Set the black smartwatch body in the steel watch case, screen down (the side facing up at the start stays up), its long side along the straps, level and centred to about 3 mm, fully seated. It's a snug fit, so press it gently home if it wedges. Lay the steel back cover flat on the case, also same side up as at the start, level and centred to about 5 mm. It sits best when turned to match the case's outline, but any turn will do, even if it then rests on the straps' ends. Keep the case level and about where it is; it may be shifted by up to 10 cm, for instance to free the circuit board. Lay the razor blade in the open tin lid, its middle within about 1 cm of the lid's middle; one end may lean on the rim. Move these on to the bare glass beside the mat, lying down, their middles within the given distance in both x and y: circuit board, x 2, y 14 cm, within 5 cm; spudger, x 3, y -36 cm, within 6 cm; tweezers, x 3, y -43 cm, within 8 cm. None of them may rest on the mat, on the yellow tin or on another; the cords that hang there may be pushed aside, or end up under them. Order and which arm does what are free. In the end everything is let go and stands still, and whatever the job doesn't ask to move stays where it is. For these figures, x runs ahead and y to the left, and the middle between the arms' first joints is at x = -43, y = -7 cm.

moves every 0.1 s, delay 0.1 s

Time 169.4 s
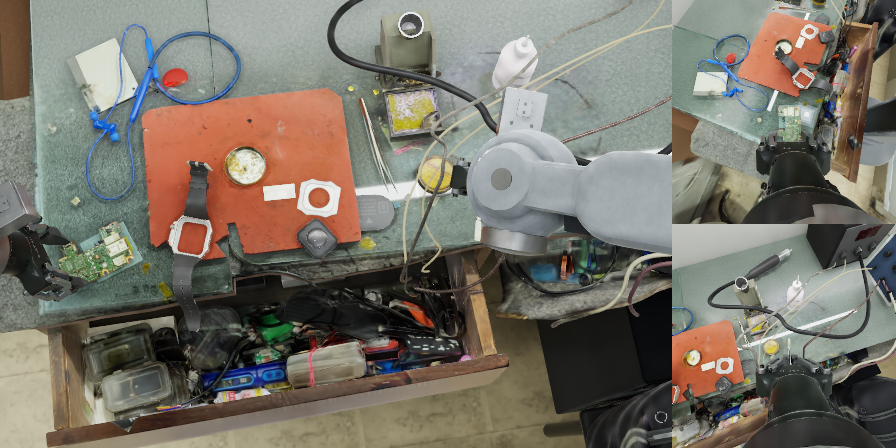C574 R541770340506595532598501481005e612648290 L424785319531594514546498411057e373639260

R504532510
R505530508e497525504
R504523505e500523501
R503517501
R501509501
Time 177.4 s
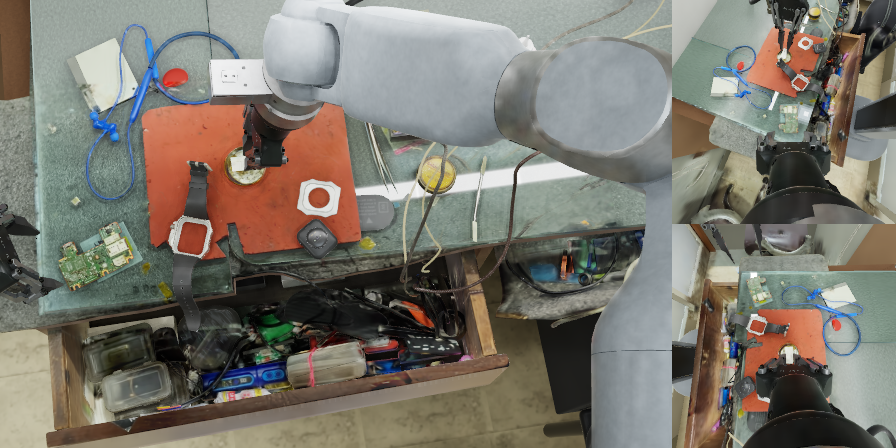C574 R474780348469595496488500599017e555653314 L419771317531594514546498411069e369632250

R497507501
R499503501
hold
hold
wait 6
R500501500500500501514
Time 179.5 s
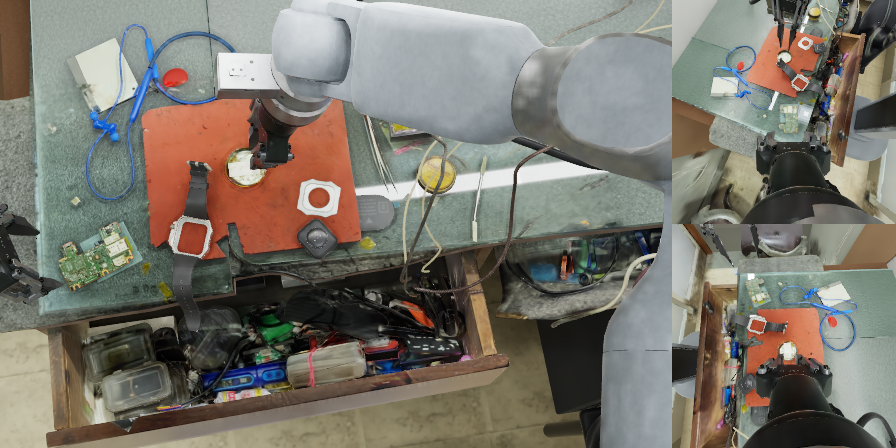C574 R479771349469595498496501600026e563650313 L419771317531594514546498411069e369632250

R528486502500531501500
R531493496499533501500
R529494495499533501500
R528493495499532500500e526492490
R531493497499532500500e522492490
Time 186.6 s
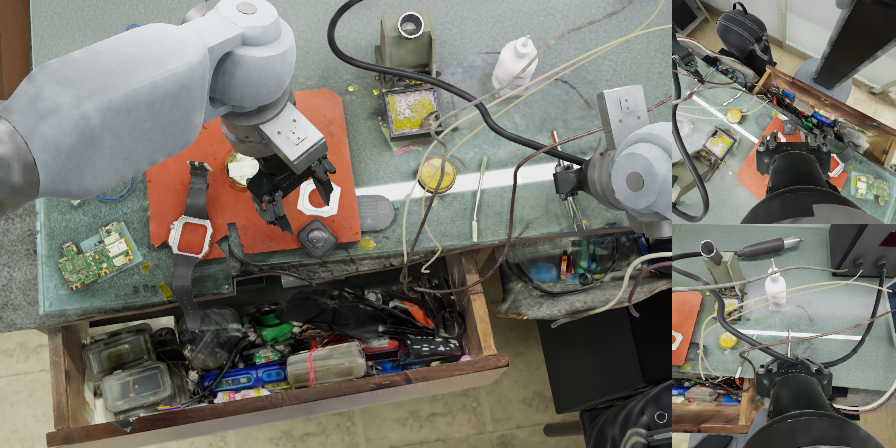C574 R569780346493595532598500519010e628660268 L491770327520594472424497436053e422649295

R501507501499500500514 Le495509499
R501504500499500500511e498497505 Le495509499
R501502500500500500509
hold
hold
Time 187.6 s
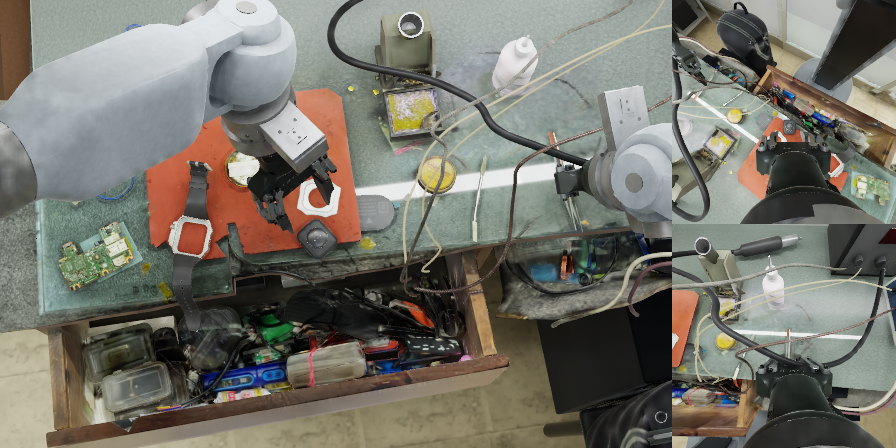C574 R572775343495594535599499517020e631659258 L492770327520594473424498436053e420651294

R515457460506504502500 Le494509499
R519458451506505502500 Le493511499
R519457451507505502500 L502500499
R517461455507504501500
R514466461506503501500
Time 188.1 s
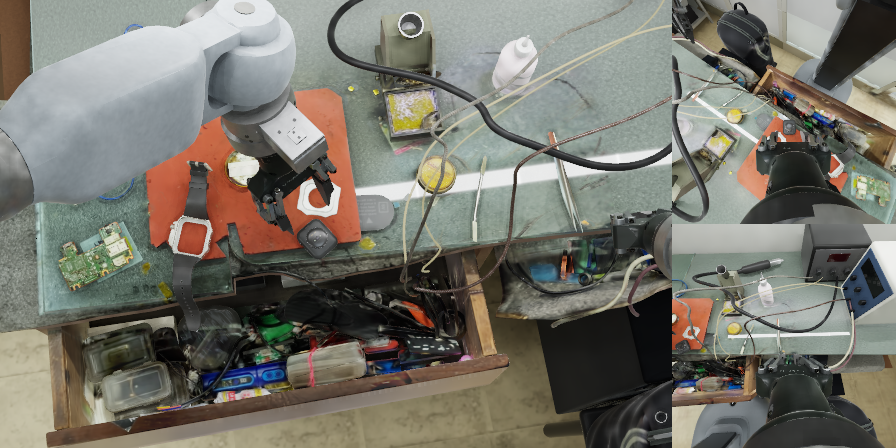C574 R583755320496589545600500509020e638657226 L491770327520594473424498435053e419654294

R508477474504502501500e495490452
R505486485502502501500e496484475 Le494510499
R503495491 Le495510499
R501499496
R499501498
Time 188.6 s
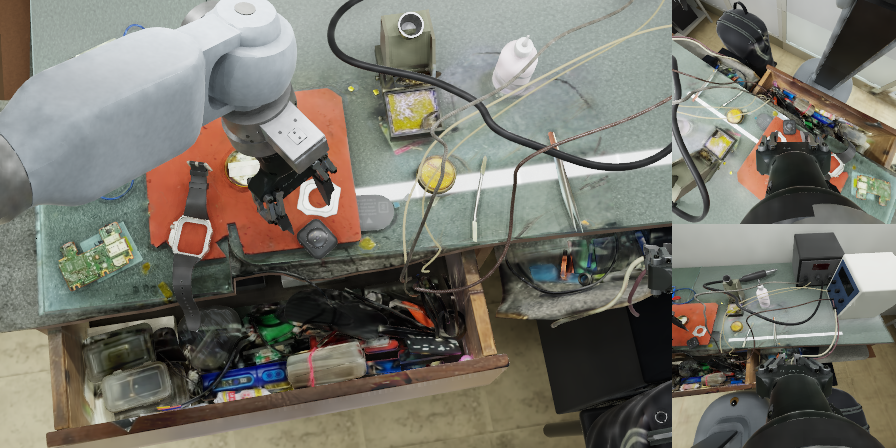C574 R585750315497588548600500507020e637655210 L492770327520594472424498436053e418655294

R499501498
R499501498
hold
hold
hold
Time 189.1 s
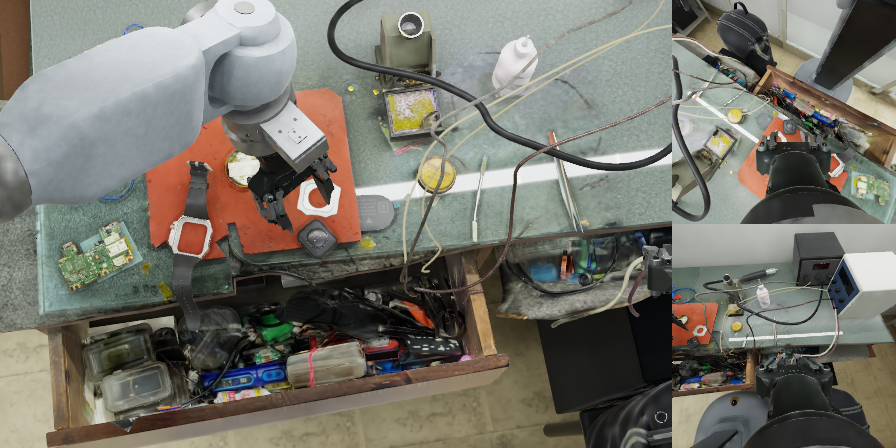C574 R585750315497588548600500507020e637655210 L492770327520594473424498436053e418656294

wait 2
L501510496500499500500
L503520493500497500500
L504525490
L504525491e500523499
L504519494e500522499
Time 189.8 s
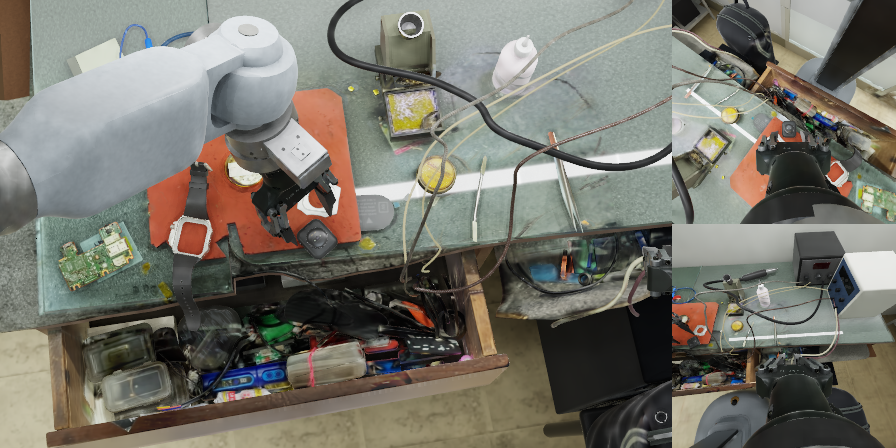C574 R585750315496588548600500507020e637655210 L493779325520594474425498434053e418660294

L505512495
L501505501
L501501502
L502500501500500500474
L502500501500500499474
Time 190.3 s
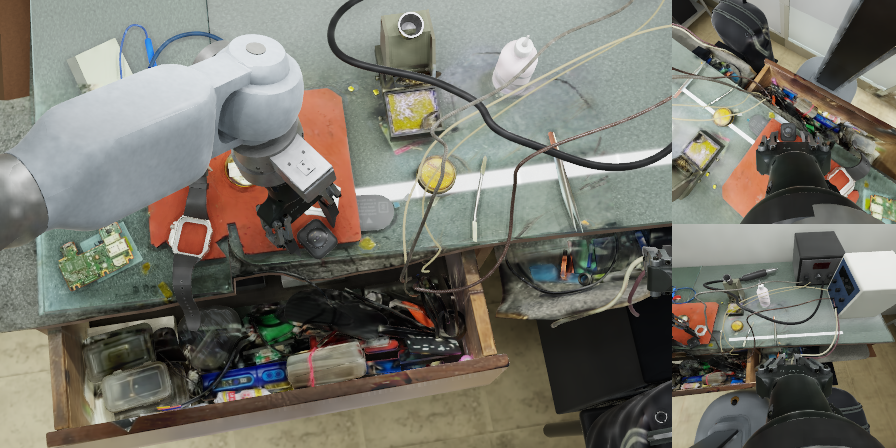C574 R585750315496588548600500507020e637655210 L493782324521594473425497433041e418665293

L502500500500500499482
L502500500500500500490
L501500500500500500490
L501500500500500500490
L500489500
L500479500
L500476501
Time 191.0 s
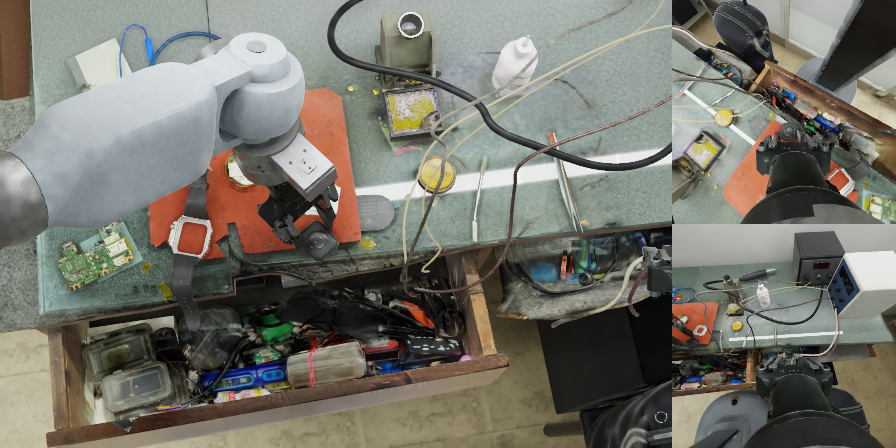C574 R585750315496588548600500507020e637655210 L494779324521594473425497433037e417664293

L500480500e492497498
L500489499e494502498
L501496500
hold
hold
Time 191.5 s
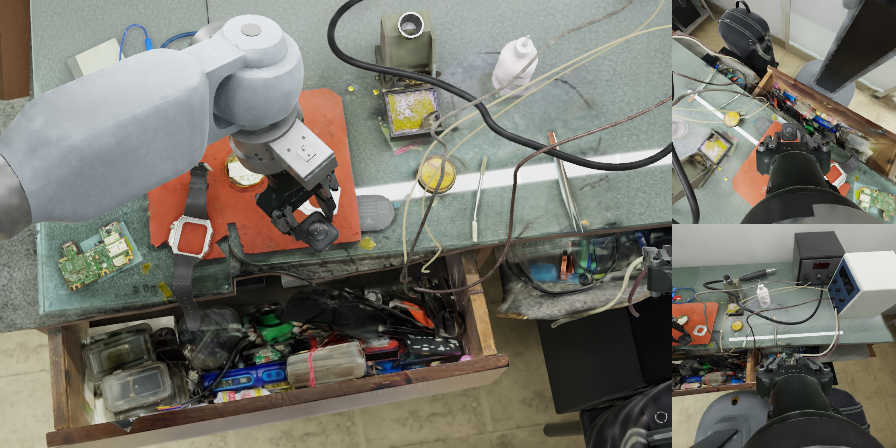C574 R585750315496588548600500507020e637655210 L494773324521594473425498433037e413662292

hold
L497500499500495500490
L494500499500490500490
L489500499500481500490
L486499498500474500490
L483499497499470499490
L484499495499469499490e462513478
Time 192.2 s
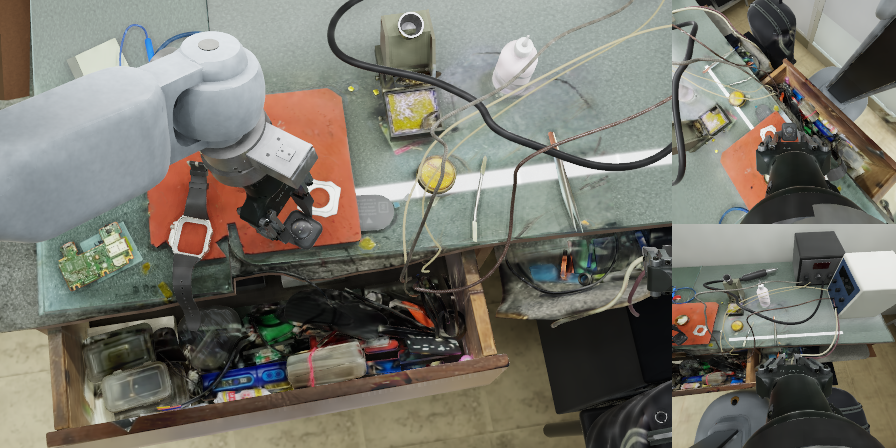C574 R585750315496588548600500507020e637655210 L488773325530594485463497407037e401663286

L484500495500469500490e464515477
L486499494500469499490
L485498495500469499490
L484499496500469499490
L480499498501470501490
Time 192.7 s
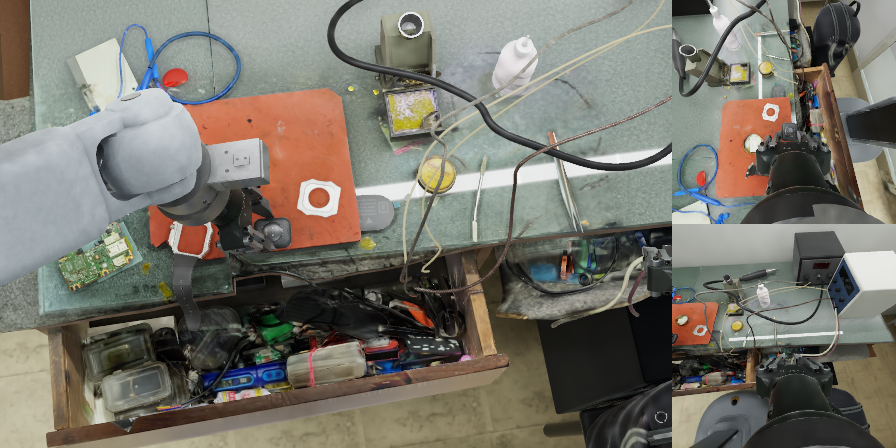C574 R585750315496588548600500507020e637655210 L482773325536593505522497403038e388661277

L474501498500469503490e498456498
L474502496500469503490e494475494
L478501497500469501490
L481501495500470500490
L483502496500471500490
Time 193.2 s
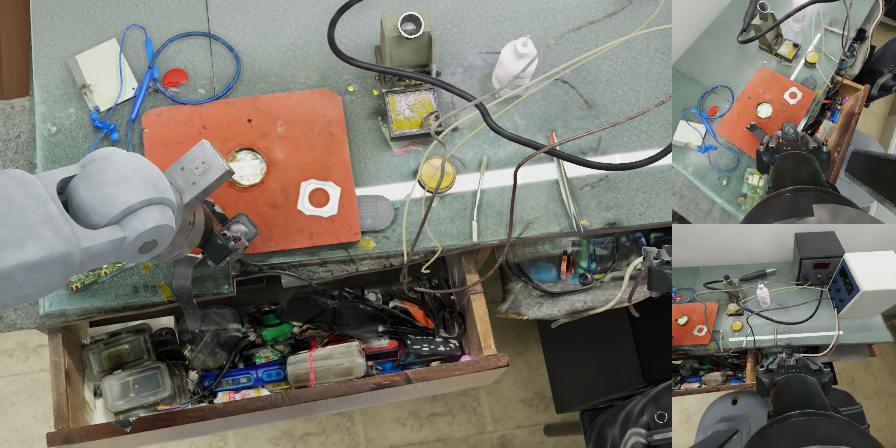C574 R585750315496588548600500507020e637655210 L470774326525594523573498432038e384651275

L486502496500470500490e497498497
L484502497500469500490e500495500
L482503498500471501490
L483504497500472500490
L484504498500483500490
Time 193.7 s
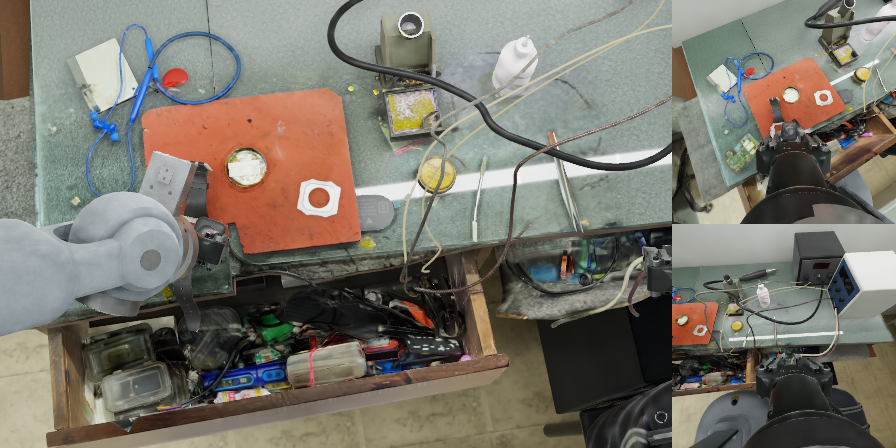C574 R585750315496588548600500507020e637655210 L462775327510594533598497478038e381654272

L486504498500495500490
L490503500
L496502498
hold
hold
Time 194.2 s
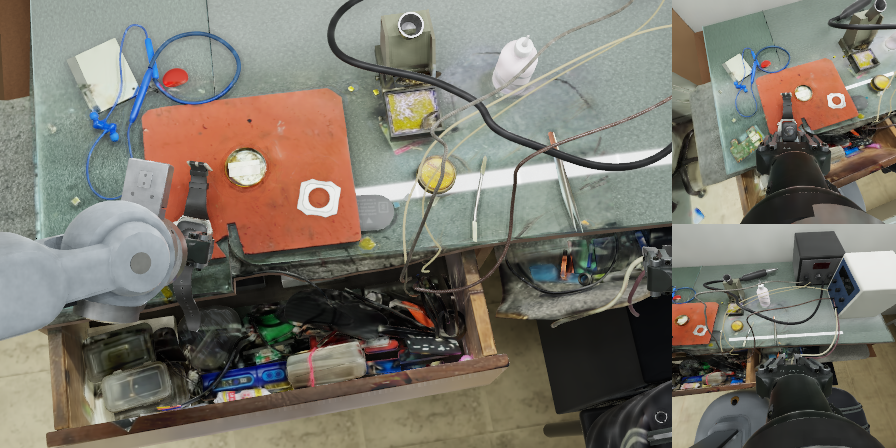C574 R585750315496588548600500507020e637655210 L458776326508594532598498481038e382655273

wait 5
L499503502497500505490
L498505504494500509490
L499504508494501510490
L496503509494500509490
L497503507497500505490
L499503506
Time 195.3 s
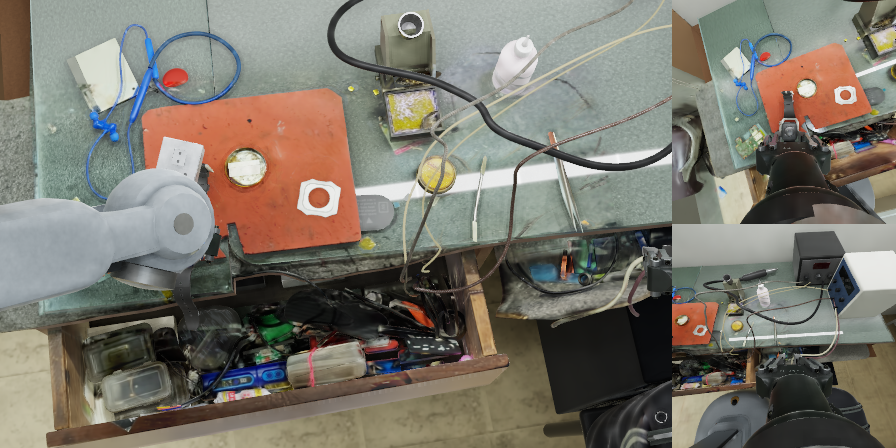C574 R585750315496588548600500507020e637655210 L457779328496597523598509480038e389654279

L500504502
L501504500e506496504
L502502501e507494505
L502500502
L503500503501500499490
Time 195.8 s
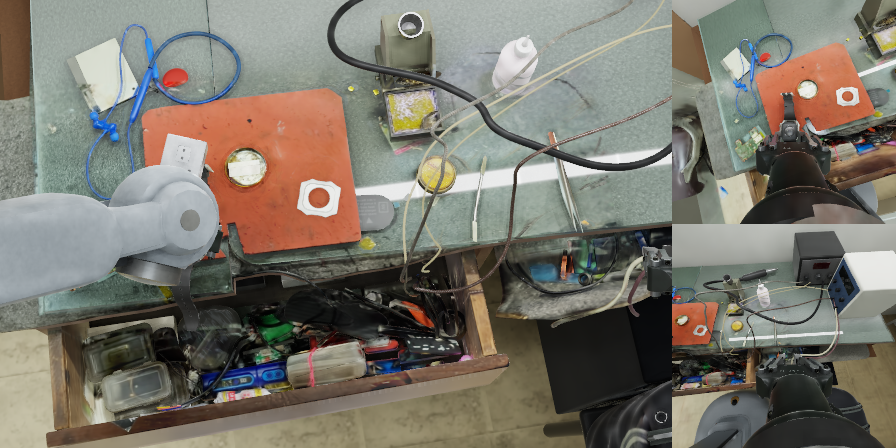C574 R585750315496588548600500507020e637655210 L457780328496597523598509480038e390653280

L503500503502500498490
L502501501503500495490
L501503499505500492490
L499504497505499492490
L500504495504500492490
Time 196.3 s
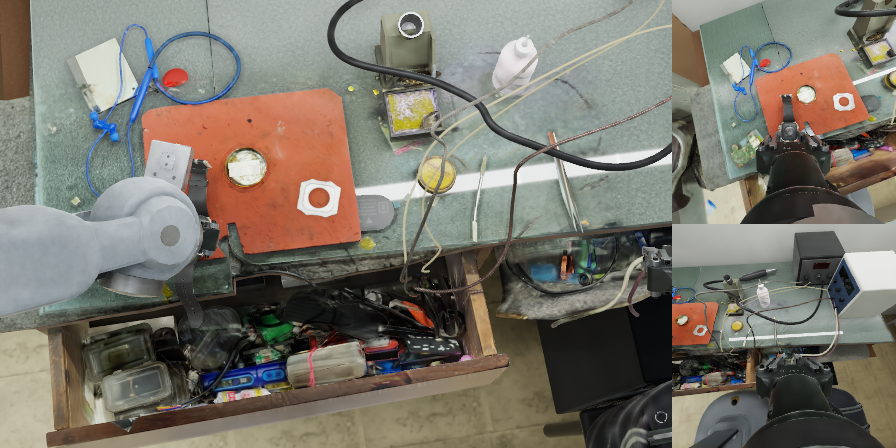C574 R585750315496588548600500507020e637655210 L458780330507595532598500481038e386655276

L501502497503500495490
L499502497
L501501498
hold
hold
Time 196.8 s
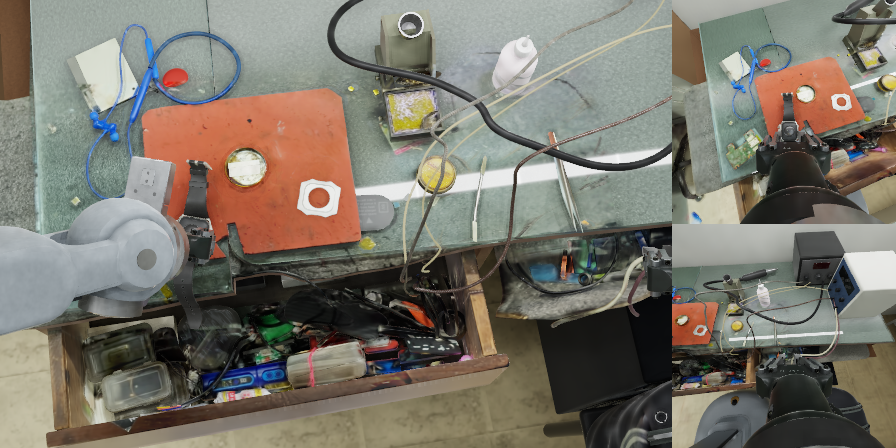C574 R585750315496588548600500507020e637655210 L458780330509594534598497481038e382656273

L500501499499500500514
L500501499499500500508
L500501499499500501507
L500501499500501501506
L500501499500501500506
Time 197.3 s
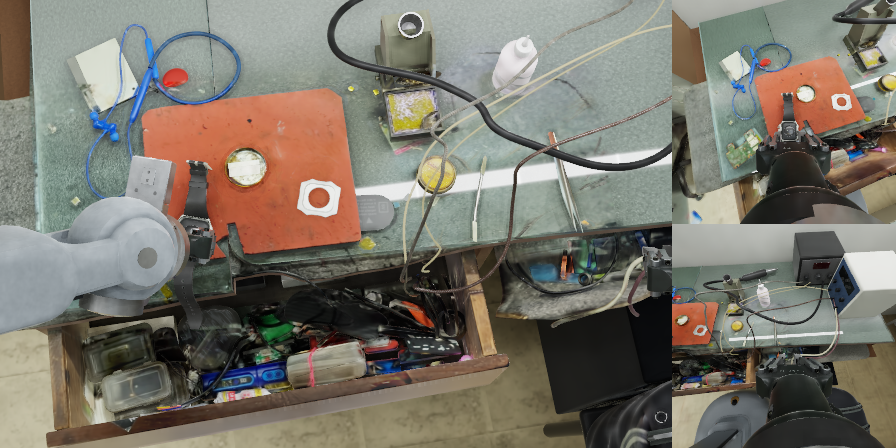C574 R585750315496588548600500507020e637655210 L459780330509594533598498481038e382655273

L499490496500500500516
L498480492499500500516
L500475493500500500520
L501475496501500500511
L502484499501501500506
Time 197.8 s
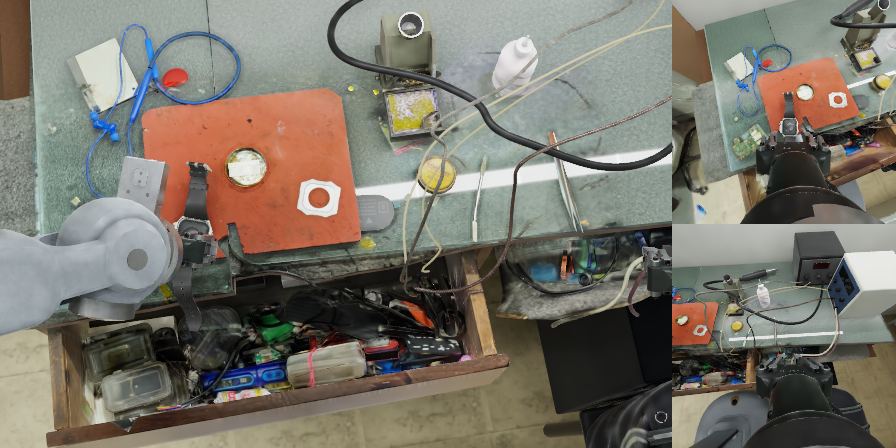C574 R585750315496588548600500507020e637655210 L458773326508594532598498481061e380652270

L502492502
L501497502e497503497
L501497502e497503497
L501498502
L501497503
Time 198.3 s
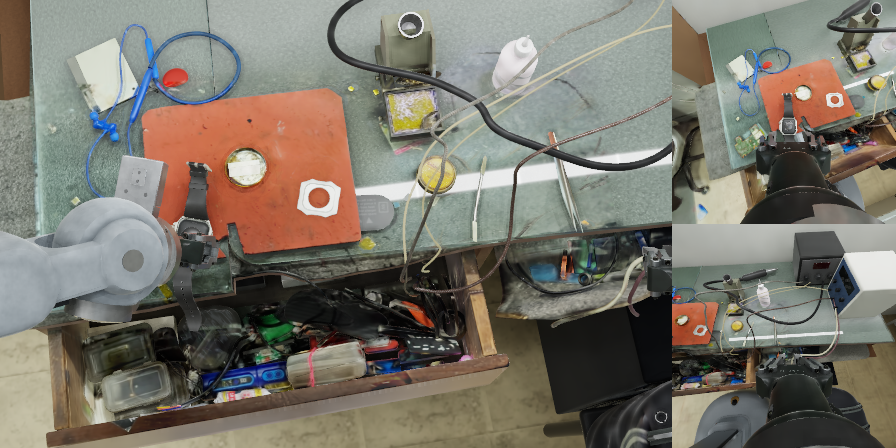C574 R585750315496588548600500507020e637655210 L458772326509594532598498481061e379652269

L501498502
L501499501
hold
hold
hold
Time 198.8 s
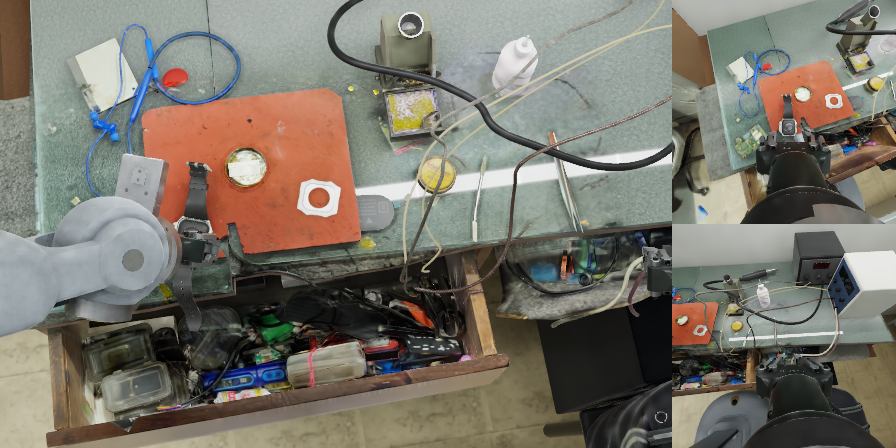C574 R585750315496588548600500507020e637655210 L458771326509594533598498480061e379651270

hold
L504499502500505500500
L509498505500511500500
L518497510500520500500
L523497513500527500500
L524497514500530500500
L523497514500531500500e523480517
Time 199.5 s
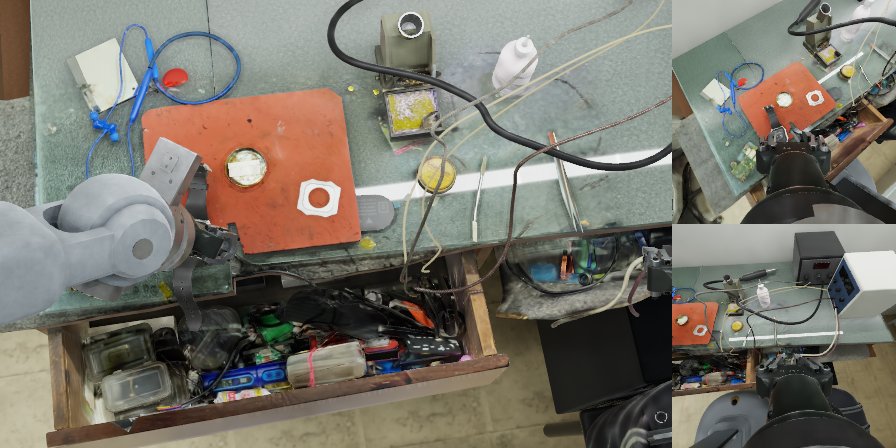C574 R585750315496588548600500507020e637655210 L471770329524594525578497438061e386648275

L523497515500531500500e529476521
L521497517500530502500
L521498516500530502500
L523497517501531501500
L521500518501530500500e546482521
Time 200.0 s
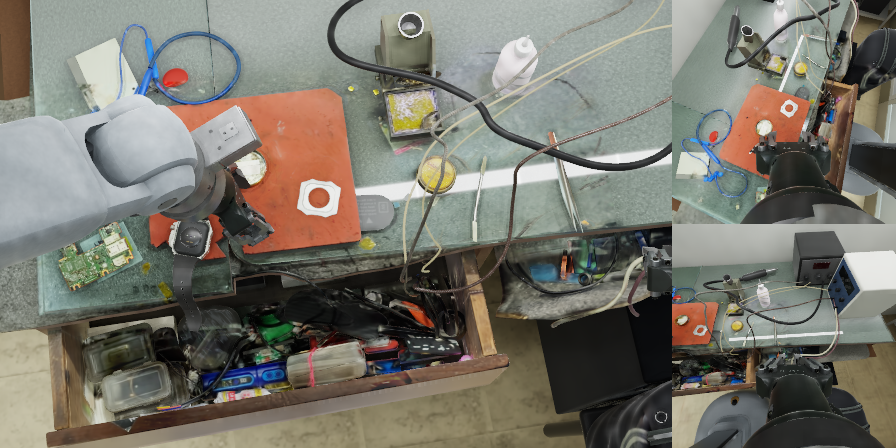C574 R585750315496588548600500507020e637655210 L485768333535594508529497404061e402641285

L521503518500530501500e548488521
L514507518501527502500
L513509517501523501500
L507510512500516501500
L505506510500510501500e508517505
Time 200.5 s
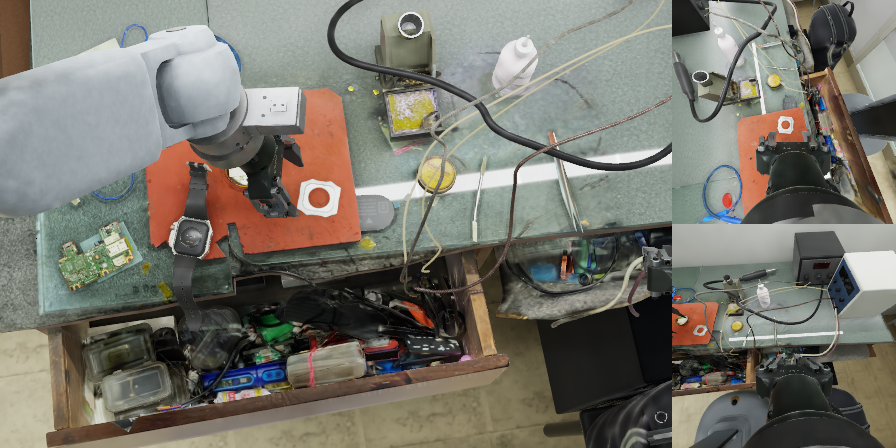C574 R585750315496588548600500507020e637655210 L493771337534594493488497401061e417640292

L499503506500504501500e498513502
L501500503
L499499502
L499499501
L499500501
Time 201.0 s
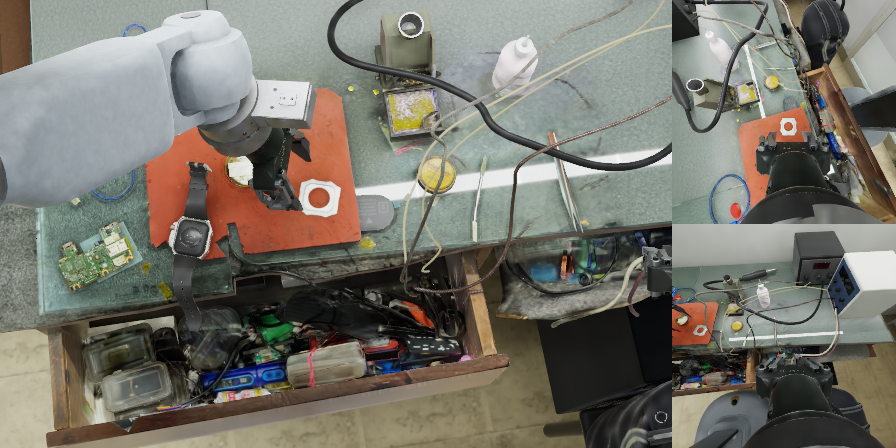C574 R585750315496588548600500507020e637655210 L492772339533594492484497401061e419644293

hold
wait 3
L503510500
L507520499
L509525497
L508523499e499527502
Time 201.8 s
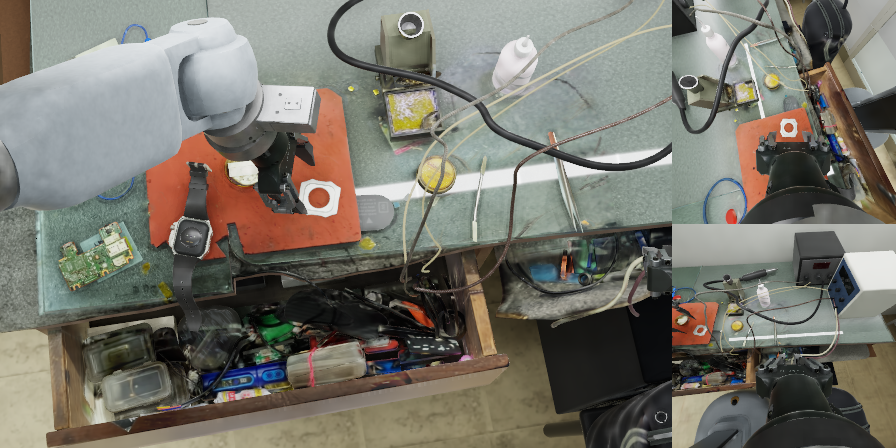C574 R585750315496588548600500507020e637655210 L495778338534594492485497401061e420648294

L505518501e495526500
L506512500
L502505502
L501502501
L500502500501501500476
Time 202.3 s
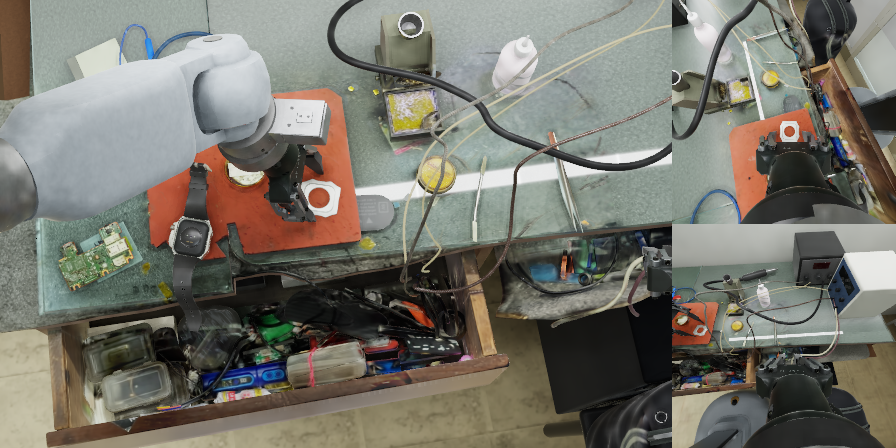C574 R585750315496588548600500507020e637655210 L496783338533594492485497401061e420655294

L500502500501501500476
L500502498500500500483
L499502498500500500491
L499502498500500500491
L499502498500500500491
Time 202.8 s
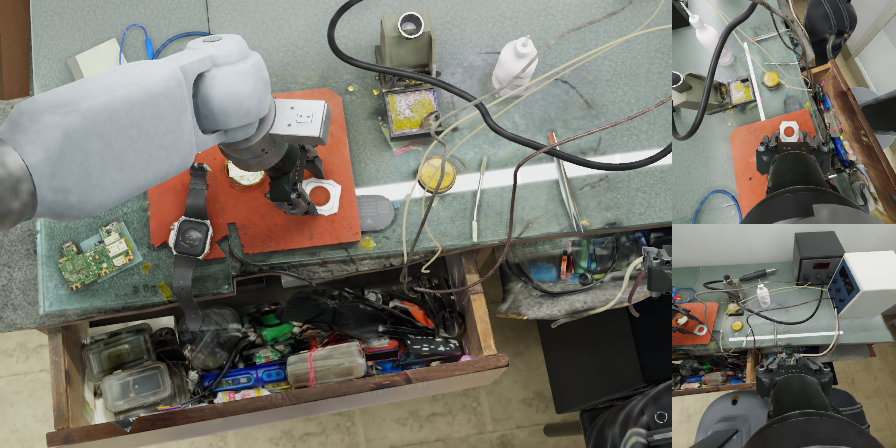C574 R585750315496588548600500507020e637655210 L496783339534594493485498401047e419655294

L499492498
L499481499
L501477500
L502478502e489496497
L502488499e491502497
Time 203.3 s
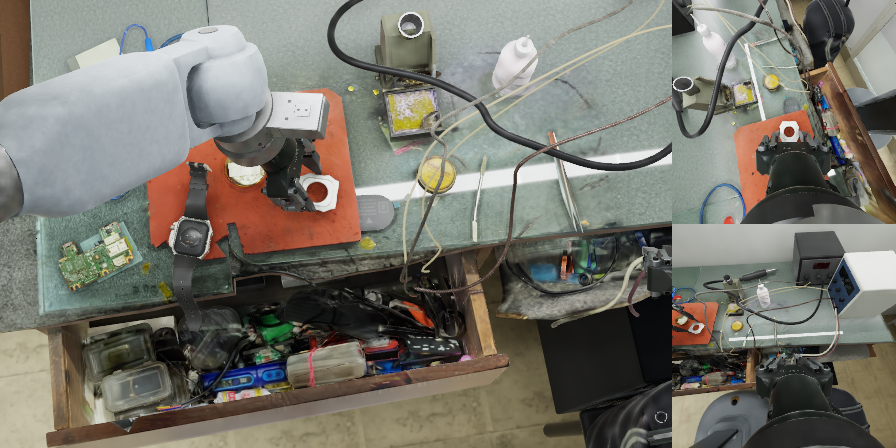C574 R585750315496588548600500507020e637655210 L496776338533594493485498401047e418652294

L503495499
L502498499
L502498500
L502498500
L501498501
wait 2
L495499499500495500490
L491499497500489500490
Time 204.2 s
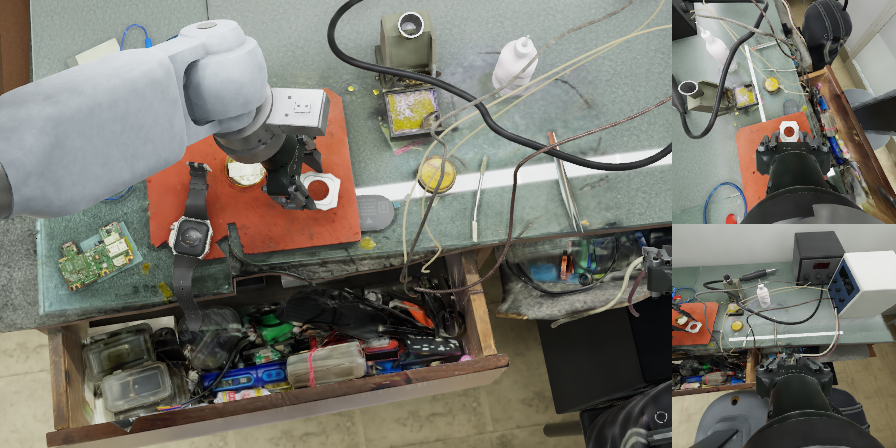C574 R585750315496588548600500507020e637655210 L496775338534594493488498401047e412653292

L481499492500479500490
L477499488500472500490
L474500483499469500490
L476500481499469499490
L476499482499470499490e479482486
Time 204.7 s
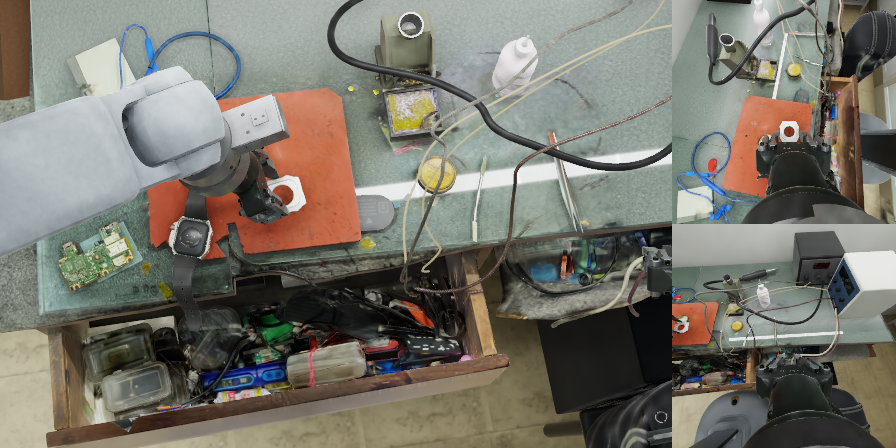C574 R585750315496588548600500507020e637655210 L485774336533594511540497408047e397655284

L472500485500470501490
L471501485500469501490
L473501482499469500490e479502484
L476501485500470500490e487495489
L474502487500471501490
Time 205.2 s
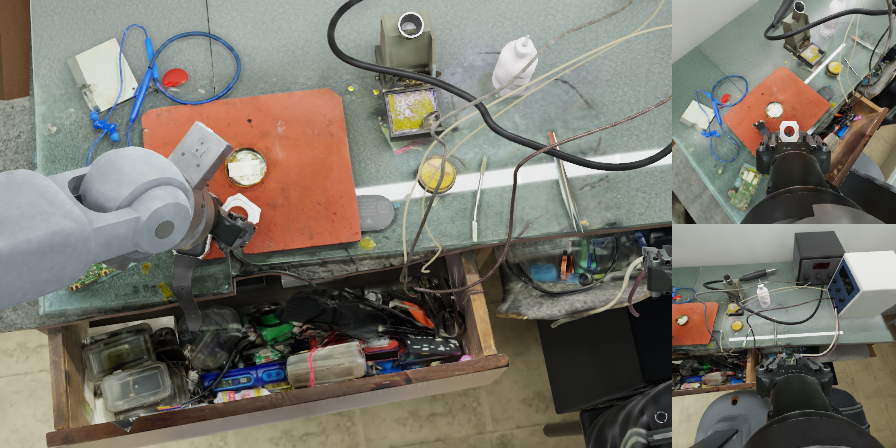C574 R585750315496588548600500507020e637655210 L471774332521594528584497446046e386654276

L474506486499471500490
L476507487500472500490
L480506489500483500490
L485506490499495500490
L490504495
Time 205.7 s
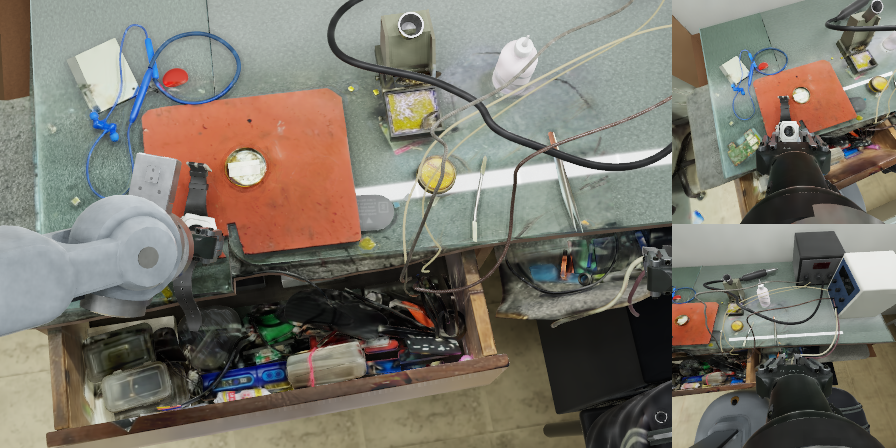C574 R585750315496588548600500507020e637655210 L458776328509594533598497481046e381656271

L497503497
L500501498
L499501498
L500501498
L499502499
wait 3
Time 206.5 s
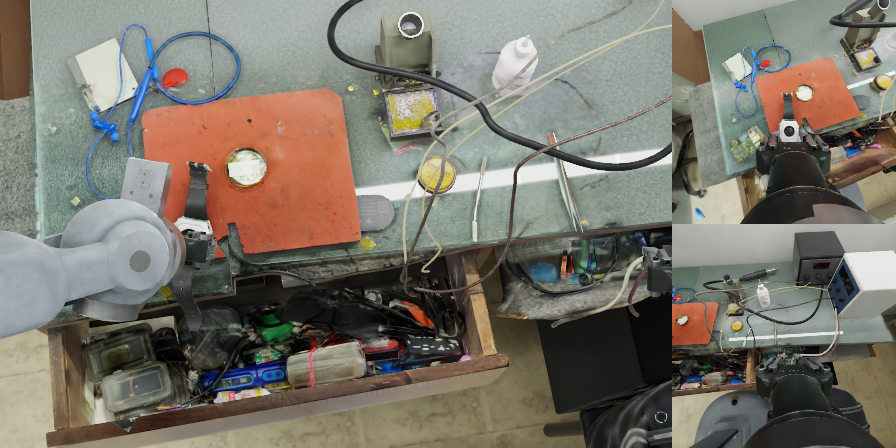C574 R585750315496588548600500507020e637655210 L458777327509594533598498481046e380656271

hold
L500504504
L501507508
L501508506
L500508502
L500505500
hold
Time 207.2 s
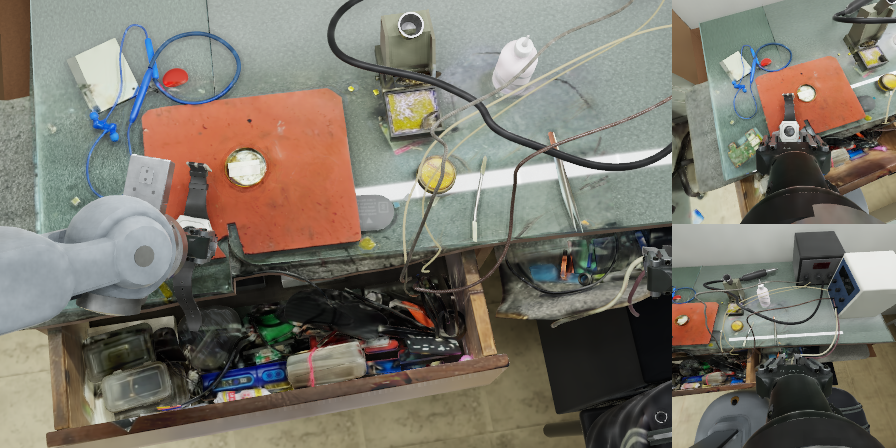C574 R585750315496588548600500507020e637655210 L458780329509594533598498481046e381657272

hold
hold
L501500501501500500514
L501500500501500500509
L501500499500500500506
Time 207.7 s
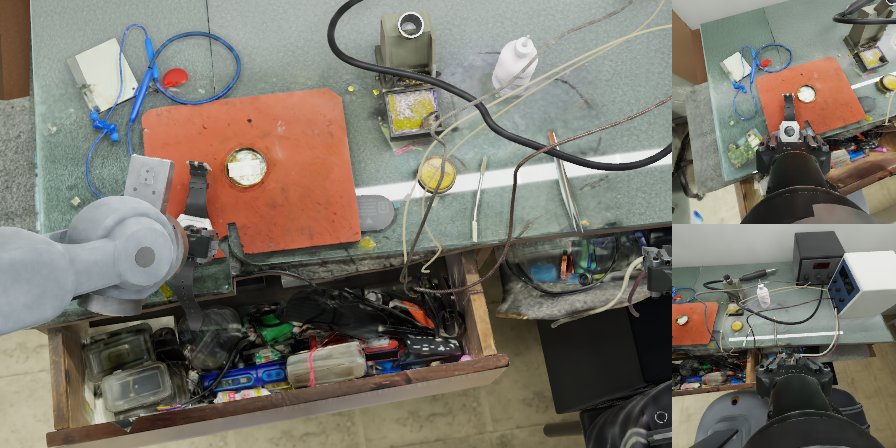C574 R585750315496588548600500507020e637655210 L458780330509594533598498481055e381657272

hold
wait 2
L500492497
L499484495
L498470492500500499507
L498461490500500499507
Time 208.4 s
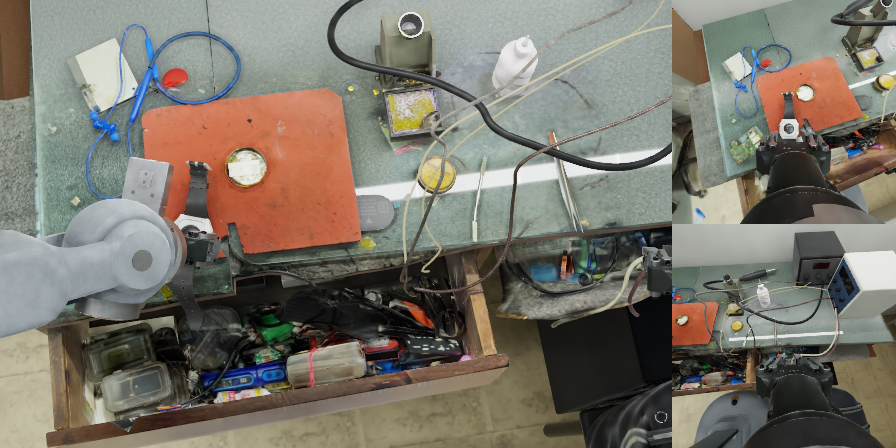C574 R585750315496588548600500507020e637655210 L457775327508594532598498481056e379654270

L500459489501500500506
L500462488
L501472491e490492487
L500480495e493495490
L501491497
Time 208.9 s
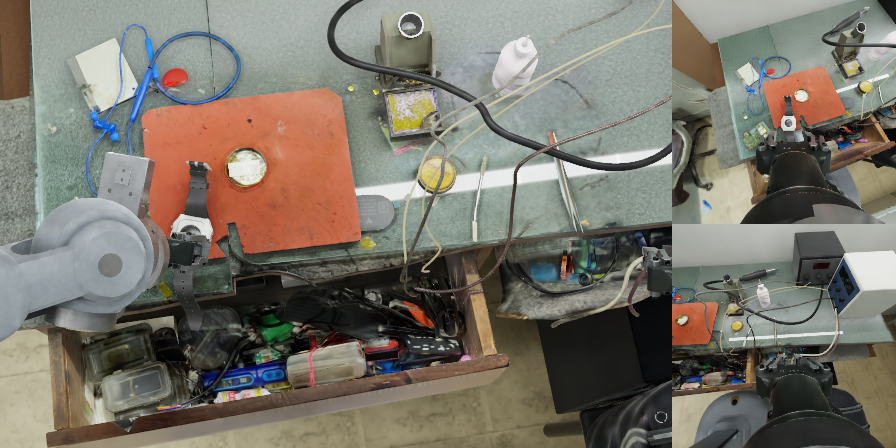C574 R585750315496588548600500507020e637655210 L457759322508594533598498481062e374648264

L500496500
hold
hold
hold
hold
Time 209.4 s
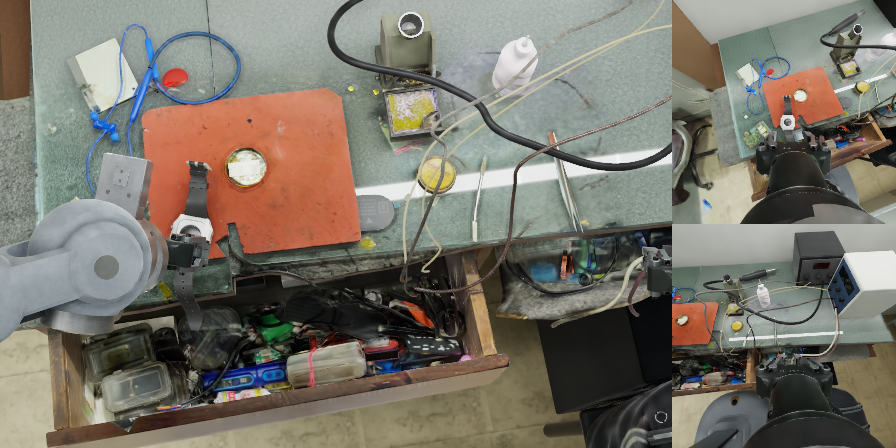C574 R585750315496588548600500507020e637655210 L457758322508594533598498481062e374647263

hold
hold
hold
hold
hold
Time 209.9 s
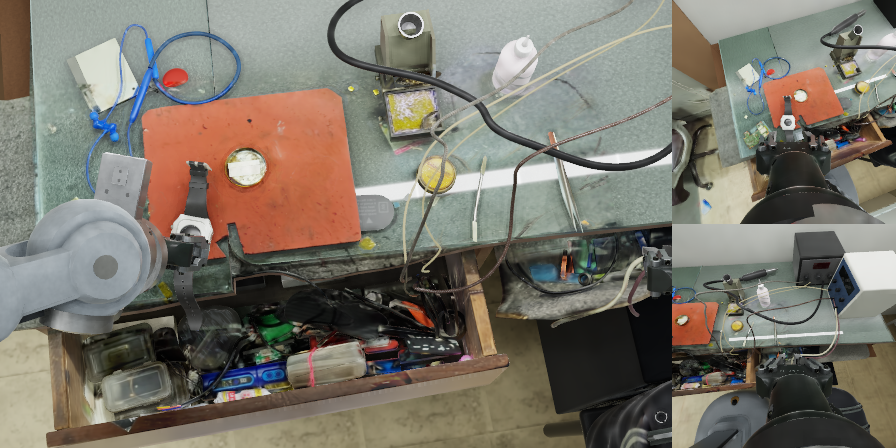C574 R585750315496588548600500507020e637655210 L457758322508594533598498481062e374647263

hold
hold
hold
hold
hold
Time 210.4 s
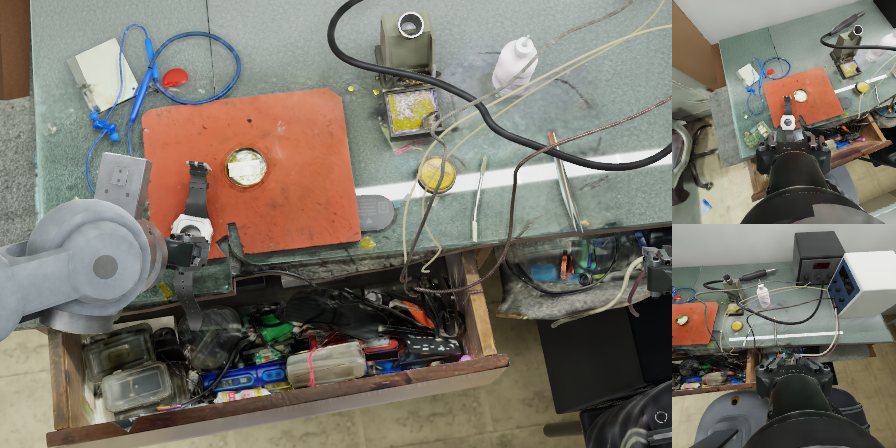C574 R585750315496588548600500507020e637655210 L457758322508594533598498481062e374647263

done
